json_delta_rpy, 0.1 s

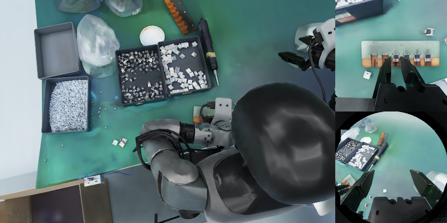R 309 -260 207, 72 37 -59, 41 -91 -6, 82. L 180 -41 20, 47 -18 -87, -30 -95 3, 19. Camera 38 160 756, 26 -5 -96, -19 -98 0

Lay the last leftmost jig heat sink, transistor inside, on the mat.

{"left": {"position": {"x": 0.6, "y": 1.1, "z": -1.4}, "rotation": {"roll": 0.3, "pitch": 0.0, "yaw": 0.2}, "grip": 0.22}}
